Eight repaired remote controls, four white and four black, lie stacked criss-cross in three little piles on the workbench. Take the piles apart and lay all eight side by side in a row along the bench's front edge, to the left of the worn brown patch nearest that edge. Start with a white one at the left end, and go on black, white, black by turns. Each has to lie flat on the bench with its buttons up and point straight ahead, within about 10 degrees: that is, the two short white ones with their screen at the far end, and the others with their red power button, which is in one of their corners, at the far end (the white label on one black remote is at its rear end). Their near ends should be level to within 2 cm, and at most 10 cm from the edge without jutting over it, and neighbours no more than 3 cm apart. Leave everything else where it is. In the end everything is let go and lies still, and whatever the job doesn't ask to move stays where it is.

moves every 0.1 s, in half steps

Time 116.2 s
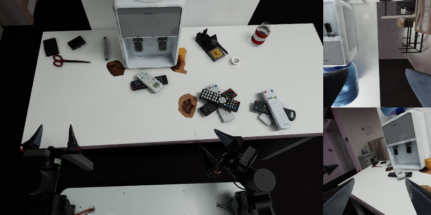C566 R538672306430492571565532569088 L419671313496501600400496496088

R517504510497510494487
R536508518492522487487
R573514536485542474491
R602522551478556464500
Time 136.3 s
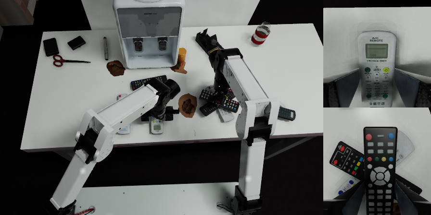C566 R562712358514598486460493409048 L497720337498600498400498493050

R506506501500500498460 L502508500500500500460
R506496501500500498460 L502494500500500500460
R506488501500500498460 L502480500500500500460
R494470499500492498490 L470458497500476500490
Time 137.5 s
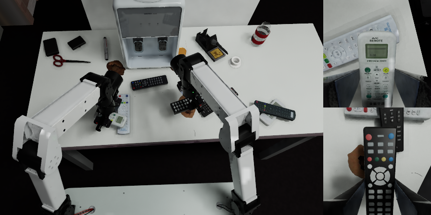C566 R528705350513599498545492411048 L450709334499600497480497402050

R381494480505410506490 L379498496502380498490
R381498482505410506490 L381498496502382498490
R383504481504412504490 L383498495502382498490
R383508481504414504490 L382500493502382498490
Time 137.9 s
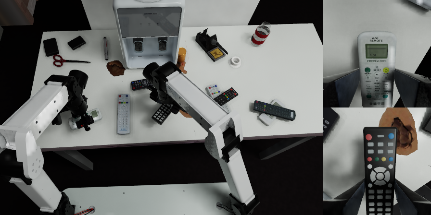C566 R509705346510599505581495442048 L429709333499600498544498410050

R381508482504414504490 L384502493502382498490
R387516481504420504490 L384506493502382498490
R395524480504424502490 L384510493502382498490
R422534485504442502490 L397516496500394498490
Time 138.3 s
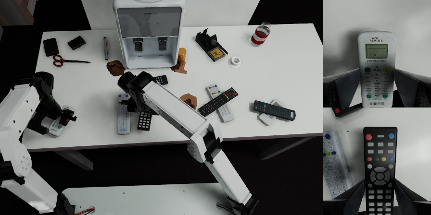C566 R485710341503599510600498493048 L403710331499600498596501472050

R443540491504458502490 L411524496500408498490
R470534501502478502490 L448532500500442498490
R485530506502490502490 L476536503502470498490
R495514507 L498524504502490498490
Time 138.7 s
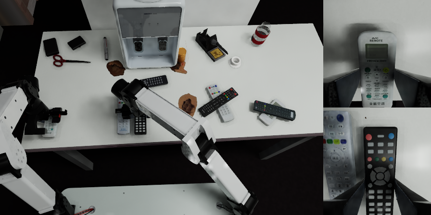C566 R481716340502599510600497507048 L393714330499600498600501505050

R495502507 L502512502
R495496507 L502504502
R494496505 L504504502
R494496505 L504502500
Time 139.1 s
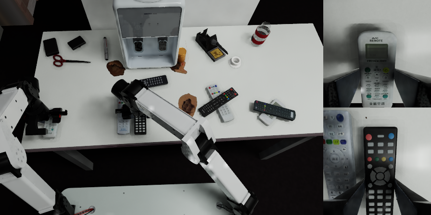C566 R480717340502599510600498507048 L393716330499600499600501507050

R496496504 L504502500
R498498504 L504502500
R498498502
hold
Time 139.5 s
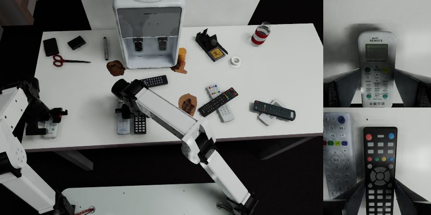C566 R480717341501599511600498507048 L393716330499600499600501507050

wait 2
R500508498502500498490 L500510504
R500516496502502496490 L499518510
R502518498 L499520510
R502516500 L501516508
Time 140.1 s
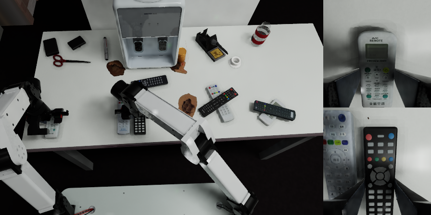C566 R480718340502599512600498508048 L393719331500600498600500507050

R504514500502502498514 L501510506
R504512500502502498512 L502508504
R504496500502502498510 L502504502500500500514
R502480502 L502502502500500500513
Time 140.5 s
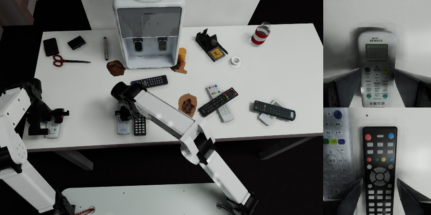C566 R480719340502599512600497508058 L393720331500600498600500507055

R512460501502498500512 L502488502500500500511
R524446499502494498512 L500472502
R565440503502482496507 L519448512504528498511
R599444507499470492500 L541430519506558497511
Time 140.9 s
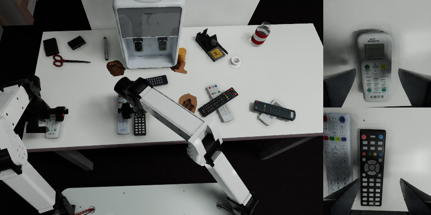C566 R487710340502599512599496514069 L395715333500600499600500499068

R622458512499462492500 L566438533510592497506
R624472514497458492500 L577456535512612497500
R622484508497456492500 L581472539514624498500
R620488508495456493500 L579476541516626500500
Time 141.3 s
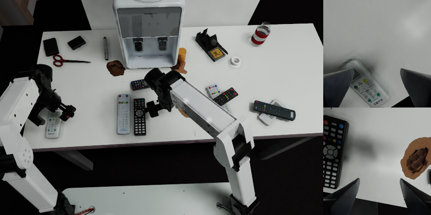C566 R511704343504599511593492537069 L409707340505600505577499436071

R620490508495458493500 L579482543518626502500
R622494508495460493500 L579488543518626502500
R622498506493462493500 L579494543521626504500
R622500506493464495500 L582494545523624503500
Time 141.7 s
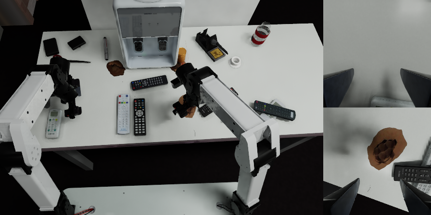C566 R535702345506599509582490556069 L424705348512599509511508401071

R621502504491466495500 L582496547527624505500
R621502504492466497500 L582496549529624507500
R621502504492468497500 L582496549531624506500
R621504502492468499500 L584496551533624508500
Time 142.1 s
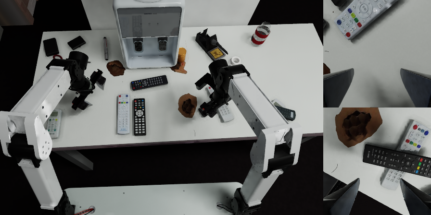C566 R556701346507600506573491568069 L437705355518598513448520417071

R621504502492468499500 L584496549535624508500
R619504502490468501500 L586496550537624508500
R619504502490468501500 L586496550539622510500
R617504503490468503500 L588496548541622509500
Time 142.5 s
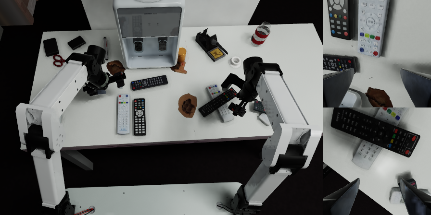C566 R583701348507600503559493581069 L455706365527595516405528490071

R617508501490466503500 L588494548543622509500
R617508501491466505500 L588494548545620509500
R613508501491466505500 L590496546548618511500
R607508500491466505500 L592496546550618510500
